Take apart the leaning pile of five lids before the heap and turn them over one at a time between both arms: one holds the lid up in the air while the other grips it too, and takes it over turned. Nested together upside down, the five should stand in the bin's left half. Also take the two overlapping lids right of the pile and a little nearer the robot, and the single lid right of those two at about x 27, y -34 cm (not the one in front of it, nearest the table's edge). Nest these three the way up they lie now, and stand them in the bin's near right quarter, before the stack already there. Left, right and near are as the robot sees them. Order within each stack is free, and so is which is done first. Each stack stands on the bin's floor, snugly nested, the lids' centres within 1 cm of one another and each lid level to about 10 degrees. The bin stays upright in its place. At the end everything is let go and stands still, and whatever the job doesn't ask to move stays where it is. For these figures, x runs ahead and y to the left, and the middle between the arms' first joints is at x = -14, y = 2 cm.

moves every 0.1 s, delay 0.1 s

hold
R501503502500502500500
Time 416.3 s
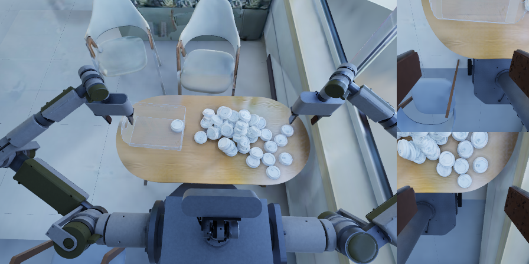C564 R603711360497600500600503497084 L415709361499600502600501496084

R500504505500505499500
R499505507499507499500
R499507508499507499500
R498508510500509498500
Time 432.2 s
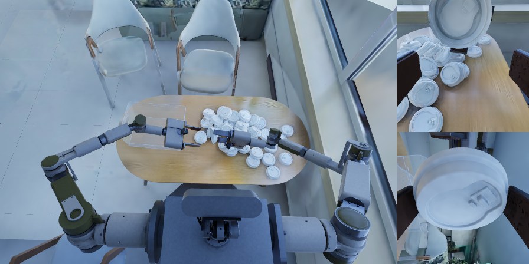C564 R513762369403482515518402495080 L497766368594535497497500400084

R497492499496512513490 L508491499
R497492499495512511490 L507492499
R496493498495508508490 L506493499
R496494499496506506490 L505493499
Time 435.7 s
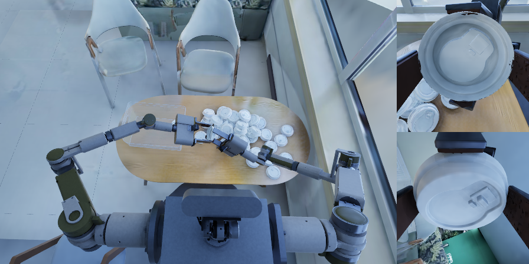C564 R509755369415463538539408497079 L510755368594534499498500400079

L500500500500500500460
hold
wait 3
R500500500500500500514
R500500500500500500506
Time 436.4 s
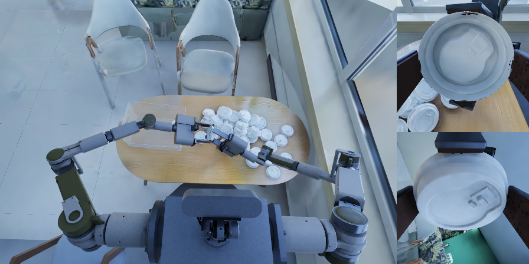C564 R509755369415463538539408497081 L510755368594534499498500400079

hold
hold
hold
hold
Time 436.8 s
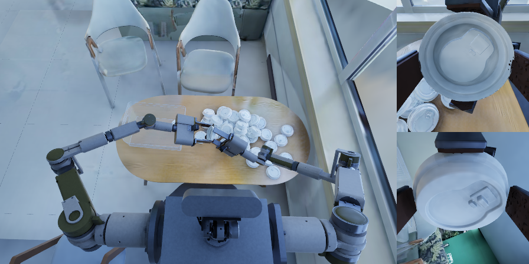C564 R509755369415463538539408497086 L511755368594534498498501400079

R503501500 L495498500
R505502500 L489497500
R506504501 L487497500
R507507501 L487498501
R507509501 L487500502
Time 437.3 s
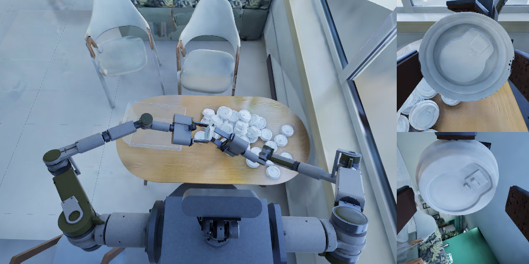C564 R511755369415462537540408497086 L507754368594534498498500400079

R506510501 L486501502
R505510502501498498500 L486502501
R504510502502496497500 L487503502500499502490
R504511501502494495500 L487503502500500504490
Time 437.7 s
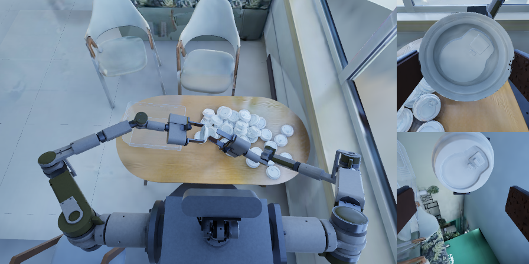C564 R514760369414464536538407497086 L501755368594535498498500400079

R503510501502492494500 L487503501501500504490
R504509502503491492500 L487503502501500504490
R504510503503490490500 L487504502500500505490
R504509503503490489500 L488504502500500506490
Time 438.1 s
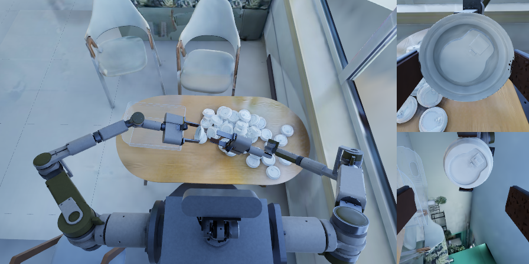C564 R515765369406474521526404499086 L495757369591542499498501400079

R504509503503490489500 L488504501501500506490
R504510503503490489500 L487503502501500506490
R503510503502491488500 L487504502500500506490
R504509503502492487500 L487504502500500505490
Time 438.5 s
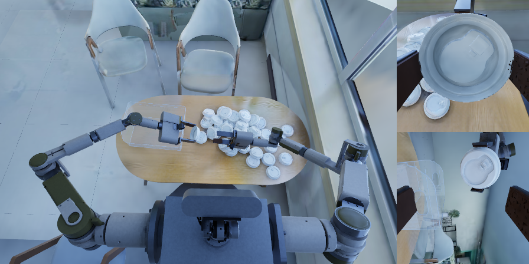C564 R517770370401489507511401499086 L490758370587549499498501400079

R504509502502492487500 L487504502501500505490
R504509502502492488500 L488504502501500506490
R503510503502493488500 L488504501500501506490
R503510503502493487500 L487504502500501506490
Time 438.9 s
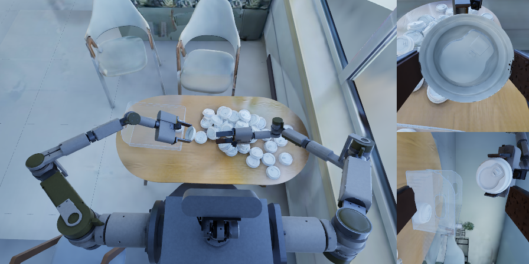C564 R519775370401509495491400498086 L484760370583556499497502400079

R504509502502493486500 L487503502500500506490
R504509503502494486500 L488503502501500506490
R503509503502494487500 L488504502501500506490
R503510502501495486500 L487504502500500506490
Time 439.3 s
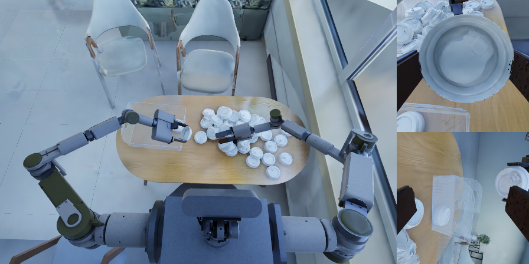C564 R521780371406530486470405495086 L479762371577564499496502400079

R503510502502495486500 L487504502500500505490
R503509503502495486500 L488504502501500505490
R503510503502495486500 L488504501501500506490
R503510502503495486500 L488504501500501506490
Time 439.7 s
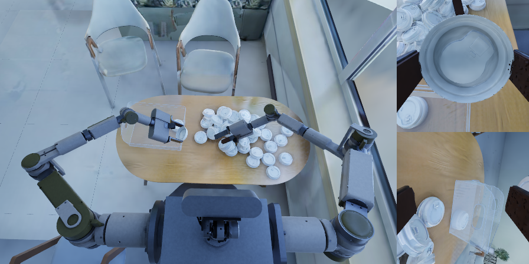C564 R523786372418552479449415490086 L473764372570571499496503400079

R503510502502496486500 L488504502500501506490
R503509502502497486500 L488504502501500506490
R503510502503497485500 L487504502501500506490
R503510502503496485500 L487504502500500506490
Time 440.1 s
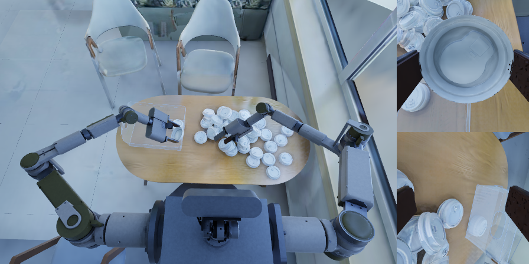C564 R525790373431568477433427486086 L468766373564577499495503400079

R502510503502497486500 L488504501500500505490
R502509503503498486500 L488504502500500505490
R502508502503498486500 L487504502500500506490
R502508502503498486500 L488504502501501506490
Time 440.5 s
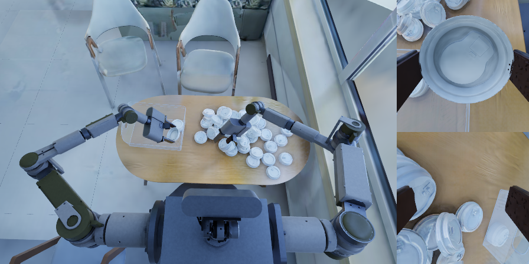C564 R527795374449583476419444481086 L462768373557582499494503400079

R501508502504498485500 L488504502500501506490
R501507501504499485500 L488504501500500506490
R501506501504499486500 L489504502501500506490
R501506501504499486500 L489504502500500506490
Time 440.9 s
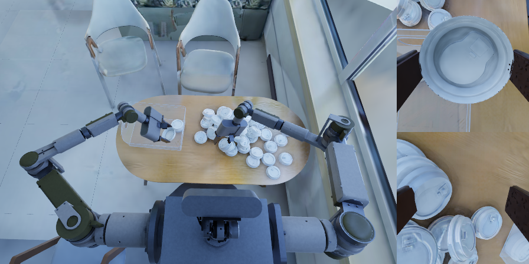C564 R528798374470593480409465477086 L456770374549587500494503400079

R500505501504499486500 L490503501500500505490
R499504500504500486500 L491503501500501505490
R500505501505501486500 L492503501500501506490
R499505500505500487500 L493502501501500506490
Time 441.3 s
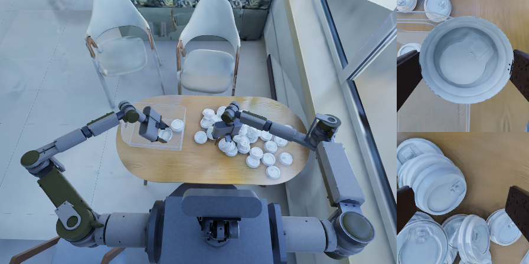C564 R529800375492599486404488476086 L452771375541591499492502400079

R499504500505500487500 L493502501500500506490
R499504500506501487500 L494502501500501506490
R499504500506502487500 L495502501500501505490
R499503500507502487500 L495502501500500505490
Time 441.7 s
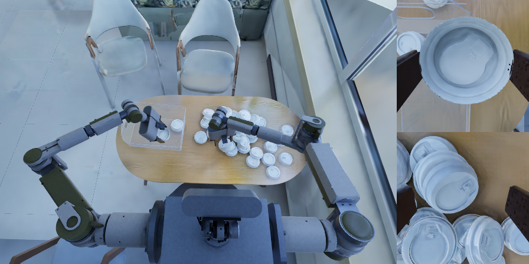C564 R530802376512599494403511478086 L449772375533595499491502400079

R498503500507502487500 L496501501501500506490
R499503499507502488500 L497501500500501506490
R498503499508503488500 L497501501500501506490
R499503499508503489500 L497501501500500506490
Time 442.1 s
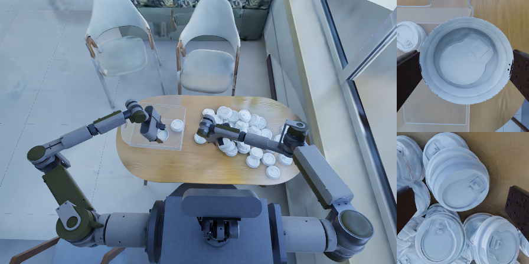C564 R531803377535594505407535486086 L446773375523597500490502400079

R499503498508503490500 L497501500500500506490
R499503499507503492500 L497501501500501506490
R498503499505502494500 L498501501500501505490
R499502500503501496500 L499501500500500505490
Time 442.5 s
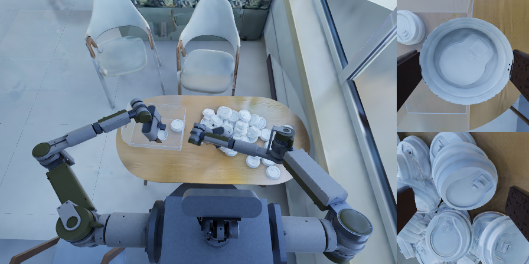C564 R531804377547587512412548494086 L445774376514599500490501401079

R500502499502501498500 L498501500500500506490
R500502500 L498501501500501506490
R500502500 L499500501501501505490
R500502500 L499500500501500504490
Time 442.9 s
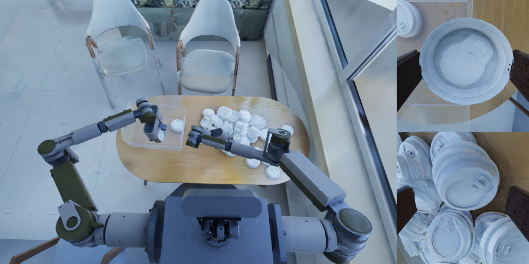C564 R531804377549586513413550496086 L444774376506600500489501401079

L498501500500500504490
R501502501 L498501500499500503490
R501502501 L499501500500500502490
R500502500 L499501500
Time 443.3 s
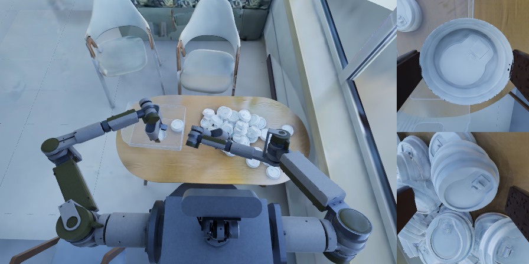C564 R531805377549586513413550496086 L443774376501600501489501401079

L498501500
R500502500 L498501500
R501502501 L498501500
hold
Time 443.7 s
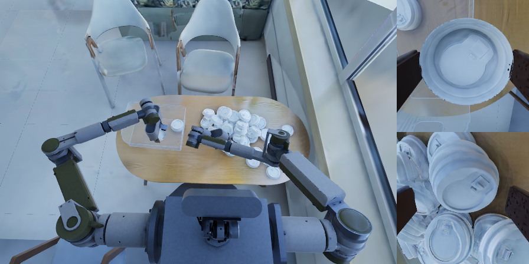C564 R531806377549586513413550496086 L442774376500600501489501401079

hold
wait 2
L497504505
L490515516499500499490
L481530527
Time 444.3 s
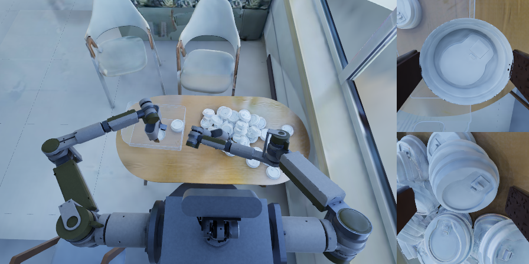C564 R531806377549586513413550496086 L440777380501600500489500401079

L469543534499499499490
L459551535
L451554531
L449550524500500501490
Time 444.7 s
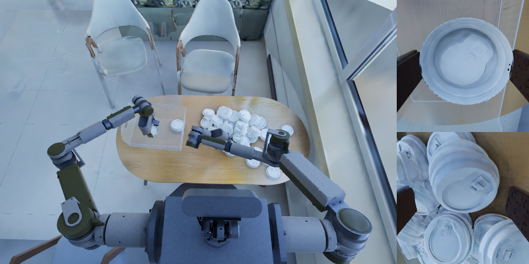C564 R531806377549586513413550496086 L426795394502600500489500401079

L455540516500500502490
L472525507
L490510502
L499502500
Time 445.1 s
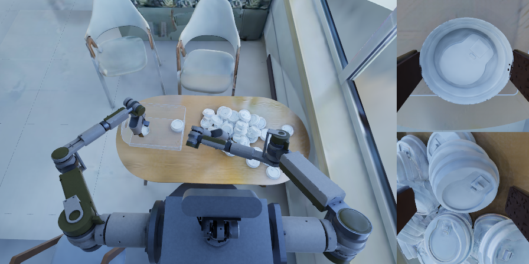C564 R532806377549586513413550496086 L411809400500600500489500401079

hold
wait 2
R501503500 L500502500
R502506501499500501500 L499503500
R502506501498501501500 L500503500
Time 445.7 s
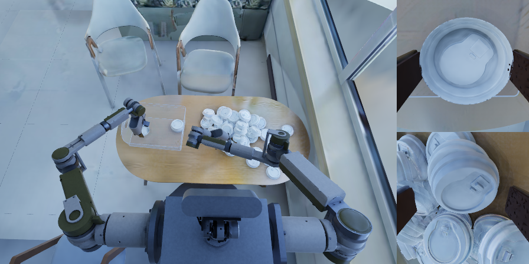C564 R531807377548586514413549496086 L411810400500600500489500401079

R502505501 L500503500
R501505501499501501500 L500504500
R501505500498501502500 L500504500
R502504500 L500503500
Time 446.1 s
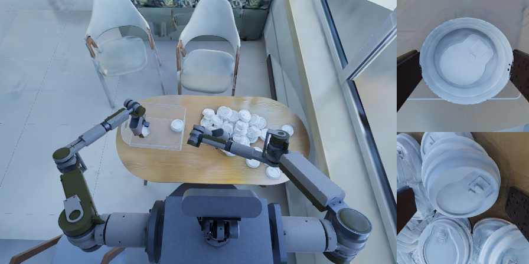C564 R532809378547588511412548496086 L411811400500600500489500401079

R502503501499501501500 L500502500
R501503500 L500502500
R502503500499501501500 L500502500
R501503500 L500502500
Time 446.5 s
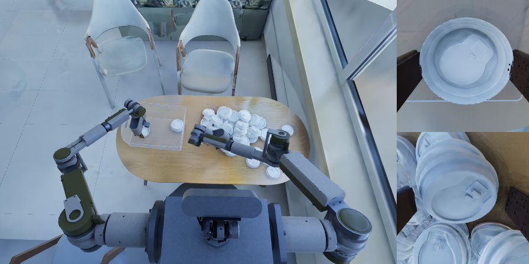C564 R532811377546589509411546496086 L411812400500600500489500401079

R501503500499501500500 L500502500
R501502500
R501502500 L500501500
R501502500 L500502500
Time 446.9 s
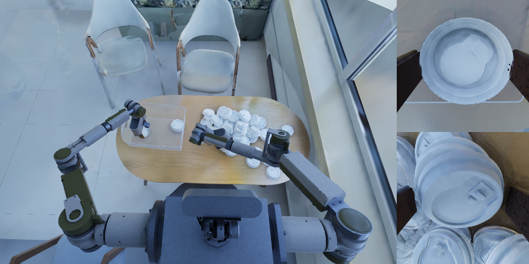C564 R534812378546589507411546497086 L411813400500600500489500401079

R501502500 L500502500
R501502500 L500502500
R501502500 L500502500
R501502500 L500502500
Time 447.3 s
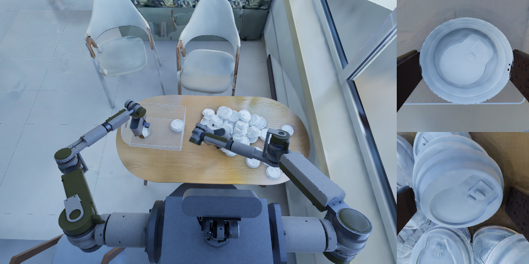C564 R534813378545589507411546497086 L411814400500600500489500401079

R501502500 L500502500
R501502500 L500502499
R501502500 L500502499
R501502500 L500502500
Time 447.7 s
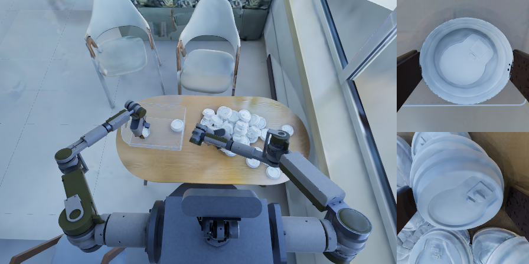C564 R534813378545589507411546497086 L411815400500600500489500401079

R501502500
hold
hold
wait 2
R500501500500500500460 L500500500500500501514
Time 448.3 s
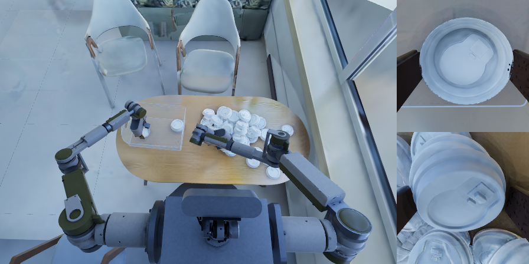C564 R534814378545589508411546497086 L411815400500600500489500401079

R500500500500500500460 L500500500500500501505
R499500500500500501460
R499501500500500501460
R500501500500500500460
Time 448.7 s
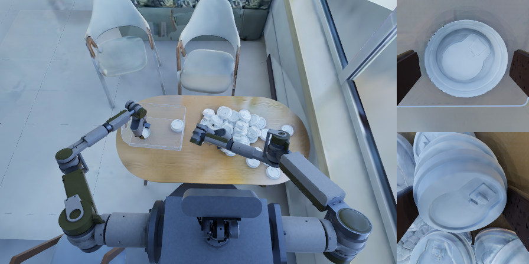C564 R535814379546589508411546497077 L411815400499600500488500401084

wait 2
R498496500 L500496500
R496491500 L500491500
R496491500 L500492500
R497493500 L500493501
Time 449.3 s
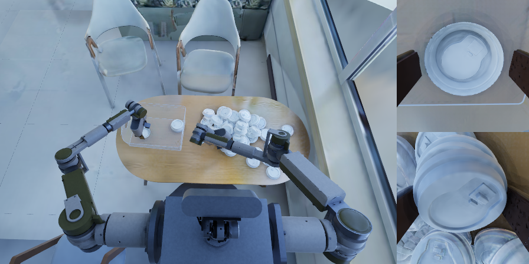C564 R534813378546589507411546497077 L411813400499600500488499401084

R498495501 L500495500
R499497501 L500496500
L500498500
hold
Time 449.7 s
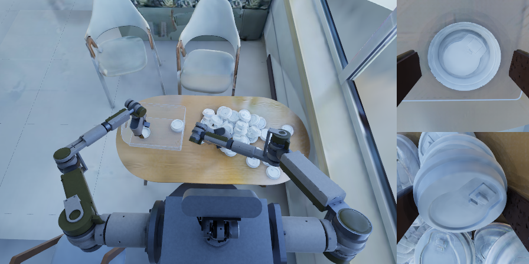C564 R534811378545589507411546497077 L411811400499600500488500401084

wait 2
L507494499
L523480493500499498500
L541463486
L552451477500501498500
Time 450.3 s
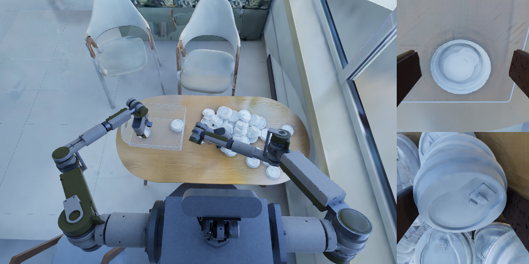C564 R534811378545589507411546497077 L418805397500600499490499401084

L553445468
L546446463
L536452463501501501500
L524463469501501502500
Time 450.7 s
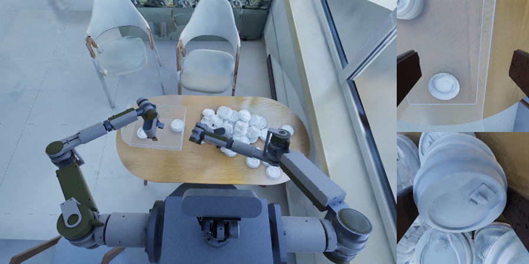C564 R534811378545589507411546497077 L439783382502600499489499401084

L513478480
L505492493
hold
hold
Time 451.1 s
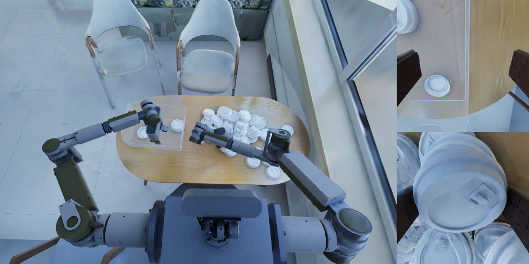C564 R534811378545589507411546497077 L444775375500600500488500401084

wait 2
R497495499 L506500499
R495490498 L512499499500500498500
R494489498 L514499499500500495500
R495489498 L513500499500499493500
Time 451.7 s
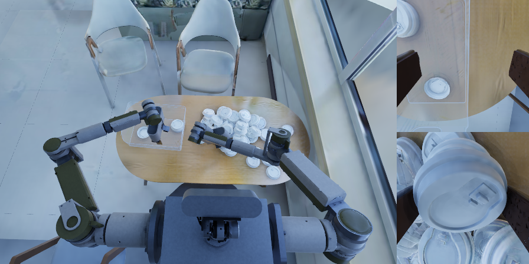C564 R532808378546589507411546497077 L447775375504600500489500401084

R495489498499500502490 L513499498500499491500
R495489498499499504490 L513499498500500491500
R496488498498499509490 L512500499500500491500
R496489498497498513490 L512500499500499490500
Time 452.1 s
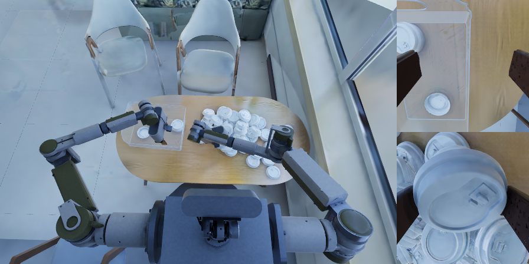C564 R529803376540591506409540495077 L453774374516599500490501401084

R498488500497498515490 L512499499500499490500
R498488499496499517490 L512499498499499491500
R498488500497499518490 L512499498499499491500
R499488500498499518490 L513500499500499491500
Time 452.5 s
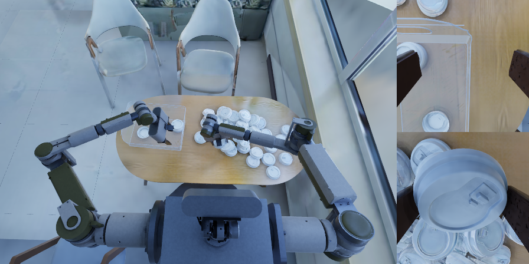C564 R526799375516599502402516491077 L459774373531595499491502400084

R499488499498499518490 L513500499500499491500
R499488498498500518490 L512499498500500490500
R499489498498500518490 L512499499500500490500
R499489499498500518490 L513500499499499491500
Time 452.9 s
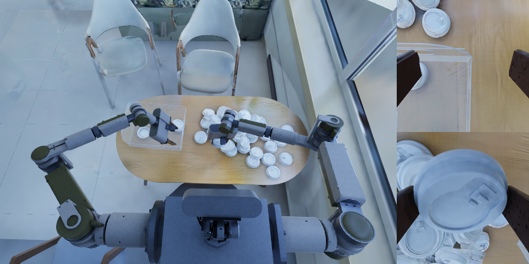C564 R523794373487599500401487490077 L465773373545589499492503400084

R499488499498501518490 L513500498499499491500
R499489498498501518490 L513499498500500490500
R499489498499501518490 L512499498499499490500
R499489498499502518490 L512500499499499491500
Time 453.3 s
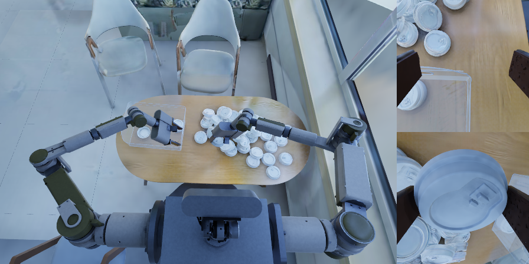C564 R521788373459591498409459490077 L471772372558581498493503400084

R499489498499502518490 L513500499500500491500
R499490497499502518490 L513499498499499490500
R499490497499503518490 L513499498499499490500
R498490497499503518490 L512499498499500491500
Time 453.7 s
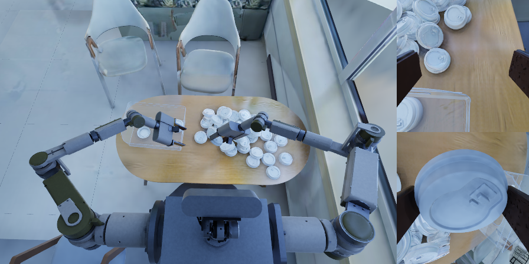C564 R519782372435576499425435492077 L477772371570572498494503400084

R498490497499503518490 L513499498499500491500
R498490498500504517490 L513499499500499491500
R498490498500504517490 L513498499499499490500
R497489497499503518490 L513498498499500490500
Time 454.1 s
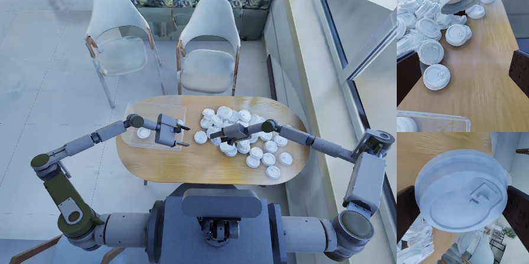C564 R517777370416554503446416494077 L483771370579561498495502400084

R497489497499504518490 L513498498499499491500
R497490498499505518490 L513498498499499491500
R497490497499505518490 L512497499499500490500
R497490498499505518490 L512497499499500490500
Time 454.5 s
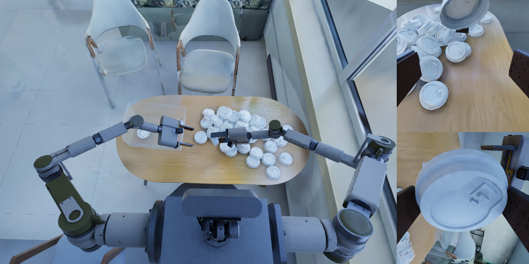C564 R514771369404528508471404496076 L488770370588548498496502400084

R496490498498505518490 L513496499499499491500
R496490498499506518490 L513496498499500492500
R498495498499504510490 L507498499499500496500
R498496499498503510490 L507497499499500498500
